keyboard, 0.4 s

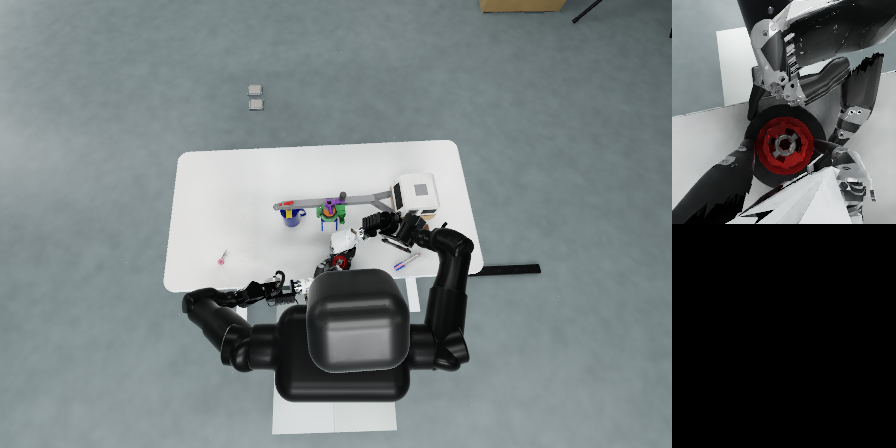R 32 1159 285, -7 87 -49, -99 0 15, 52, tips -17 110 201, -16 176 213, -29 117 165, -49 121 160, -70 124 156. L 23 1175 273, 44 50 75, 86 0 -51, 77, tips 17 83 205, 18 186 205, 30 114 158, 51 119 153, 72 125 149. Camera 1207, 1 94 35, 100 -1 0

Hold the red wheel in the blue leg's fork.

R> f3 x43 thumb 0 4 -1 index -1 -5 1 L> f1 s1 x43
